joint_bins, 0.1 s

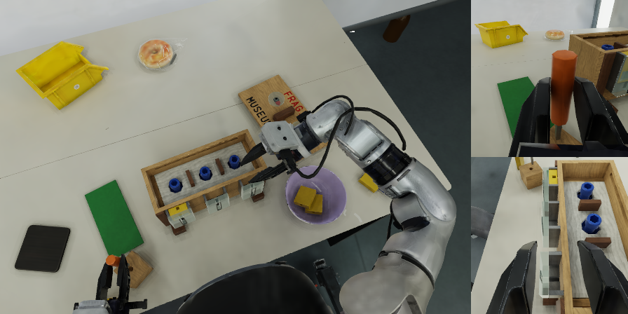R joints -51 -66 30 0 45 17 75, 274 -90 166, -5 86 -50, 100 6 1, 34. L joints -8 90 -81 -25 -22 -62 56, 209 185 121, 96 -29 -2, -29 -96 0, 16. Camera 82 8 688, 40 -14 -91, -34 -94 0

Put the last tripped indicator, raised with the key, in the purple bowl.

126 128 129 129 128 128 129 107 128 129 128 127 128 128 128 0
